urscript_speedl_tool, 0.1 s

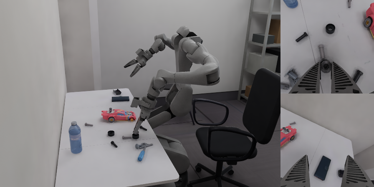R -100 557 2057, -76 64 -8, -40 -37 84, 119. L -29 775 1453, -38 92 4, 7 -1 100, 34. Camera 829, 0 34 94, 100 0 0

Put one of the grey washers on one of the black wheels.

speedl(in_tool([0.000, 0.000, 0.000, 0.00, 0.00, 0.00]), a=5) # right
rq_move(3) # right
speedl(in_tool([-0.002, -0.002, 0.014, 0.02, 0.03, 0.01]), a=5) # left
rq_move(198) # left
